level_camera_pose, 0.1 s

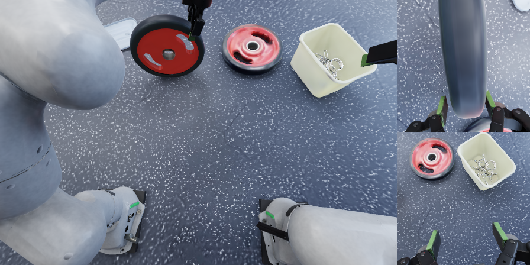R 376 303 256, 5 86 51, 100 -1 -8, 87. L -48 484 565, -33 94 -5, -15 0 99, 63. Camera 717, -3 94 33, 100 3 0
R594576314505586551600499492087 L488621391467594495485500599063

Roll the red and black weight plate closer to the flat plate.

L485616391476597496485500599074
